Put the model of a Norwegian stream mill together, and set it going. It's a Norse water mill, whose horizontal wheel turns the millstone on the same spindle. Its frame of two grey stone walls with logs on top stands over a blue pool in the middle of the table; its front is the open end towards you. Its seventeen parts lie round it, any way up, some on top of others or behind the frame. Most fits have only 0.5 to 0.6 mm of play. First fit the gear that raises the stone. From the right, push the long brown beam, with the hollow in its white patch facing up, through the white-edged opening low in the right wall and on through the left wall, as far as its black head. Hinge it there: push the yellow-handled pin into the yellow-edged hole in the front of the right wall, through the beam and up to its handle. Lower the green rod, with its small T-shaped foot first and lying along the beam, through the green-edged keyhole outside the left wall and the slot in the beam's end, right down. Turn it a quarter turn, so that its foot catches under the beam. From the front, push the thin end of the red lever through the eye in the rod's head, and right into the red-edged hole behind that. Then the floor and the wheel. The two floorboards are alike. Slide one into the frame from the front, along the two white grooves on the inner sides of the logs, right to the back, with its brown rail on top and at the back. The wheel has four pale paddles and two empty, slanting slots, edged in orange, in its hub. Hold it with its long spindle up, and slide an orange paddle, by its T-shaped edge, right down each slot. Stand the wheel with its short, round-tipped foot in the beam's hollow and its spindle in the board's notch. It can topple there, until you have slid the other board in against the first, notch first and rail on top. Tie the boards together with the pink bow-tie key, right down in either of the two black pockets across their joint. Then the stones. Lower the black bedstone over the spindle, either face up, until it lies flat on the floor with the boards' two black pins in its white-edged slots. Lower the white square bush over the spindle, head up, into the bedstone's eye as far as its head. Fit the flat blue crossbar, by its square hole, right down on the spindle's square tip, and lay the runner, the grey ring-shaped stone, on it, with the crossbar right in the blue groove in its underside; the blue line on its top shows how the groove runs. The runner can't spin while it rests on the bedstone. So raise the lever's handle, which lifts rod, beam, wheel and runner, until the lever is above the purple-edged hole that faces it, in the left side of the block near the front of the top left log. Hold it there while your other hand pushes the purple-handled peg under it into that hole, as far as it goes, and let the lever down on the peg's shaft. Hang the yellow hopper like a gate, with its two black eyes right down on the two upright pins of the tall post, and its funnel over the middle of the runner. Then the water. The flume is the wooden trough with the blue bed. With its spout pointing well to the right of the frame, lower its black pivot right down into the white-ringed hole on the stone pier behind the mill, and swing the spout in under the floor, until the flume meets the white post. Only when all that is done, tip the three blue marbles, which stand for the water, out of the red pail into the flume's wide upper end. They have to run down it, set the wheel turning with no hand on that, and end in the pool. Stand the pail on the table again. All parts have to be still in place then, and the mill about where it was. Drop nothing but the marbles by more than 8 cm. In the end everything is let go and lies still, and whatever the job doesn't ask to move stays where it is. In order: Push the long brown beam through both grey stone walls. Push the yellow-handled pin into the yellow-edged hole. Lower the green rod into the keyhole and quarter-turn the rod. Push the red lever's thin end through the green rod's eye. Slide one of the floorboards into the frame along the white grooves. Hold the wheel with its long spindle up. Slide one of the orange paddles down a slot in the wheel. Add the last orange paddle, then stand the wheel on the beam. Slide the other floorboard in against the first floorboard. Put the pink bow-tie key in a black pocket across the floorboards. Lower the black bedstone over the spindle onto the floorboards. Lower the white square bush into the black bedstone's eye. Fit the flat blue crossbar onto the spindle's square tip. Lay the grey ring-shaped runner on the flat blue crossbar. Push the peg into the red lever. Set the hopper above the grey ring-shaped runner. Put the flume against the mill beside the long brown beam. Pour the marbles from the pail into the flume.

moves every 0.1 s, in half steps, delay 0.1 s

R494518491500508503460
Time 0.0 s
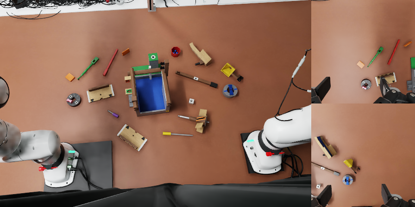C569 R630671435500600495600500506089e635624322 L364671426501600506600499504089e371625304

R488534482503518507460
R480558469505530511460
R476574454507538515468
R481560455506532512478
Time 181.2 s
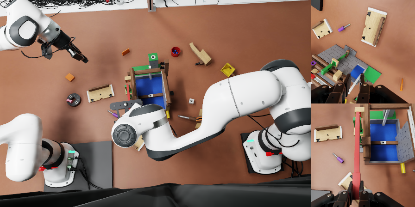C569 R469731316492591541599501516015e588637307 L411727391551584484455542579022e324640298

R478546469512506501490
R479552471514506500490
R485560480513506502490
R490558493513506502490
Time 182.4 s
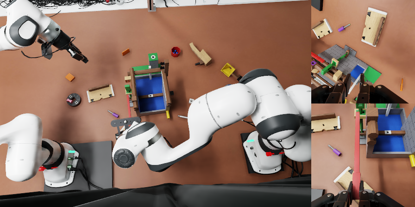C569 R468751310494588547599499515015e579645305 L411727391551584484455542579022e324640298

R503500531504504505490
R504498530504504505490
R503494524505502503490
R502492518505502503490
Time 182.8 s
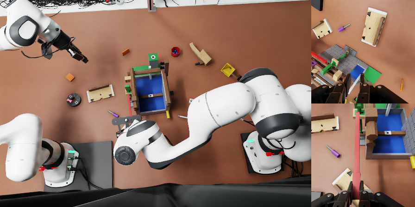C569 R468753312494588547599499515015e579645305 L411727391551584484455542579022e324640298

R501488516505502503490
R500488514504502505490
R500488514504502505490
R501490513
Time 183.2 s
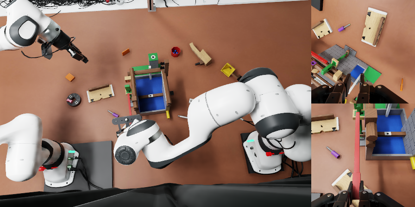C569 R468753313493588548599500515015e579645306 L411727391551584484455543579022e324640298

R503490510
R505492503
R503494500
R502498497
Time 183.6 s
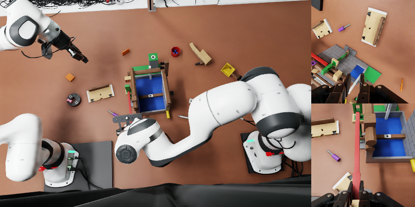C569 R468752315492587549599501514015e580644306 L411727391551584484455543579022e324640298

hold
hold
hold
hold
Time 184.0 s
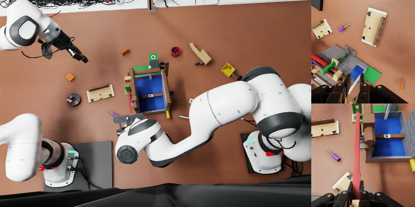C569 R468751314492587549599501514015e580644306 L411727391551584484455543579022e324640298

hold
R498500503
R497500508503500500490
R495498511
R495498514504500501490
R495500511
R497500508
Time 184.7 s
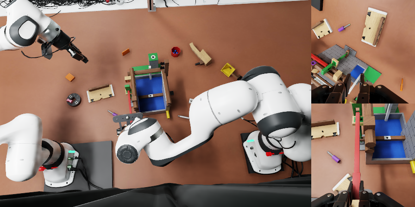C569 R468751316492586550599501515015e580644306 L411727391551584484455543579022e324640298

R497502505
R498502503
R498502503
R498502503
R498502503
R498502503
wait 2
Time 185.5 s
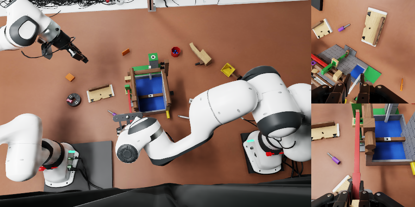C569 R468751317491586551599501514015e580644306 L411726391551584484455542579022e324640298

hold
R497502498
R497502498
hold
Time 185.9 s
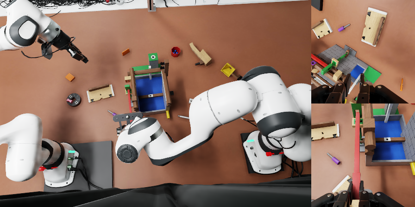C569 R468751317492586551599501514015e580644306 L411726391551584484455542579022e324640298

hold
hold
hold
hold
hold
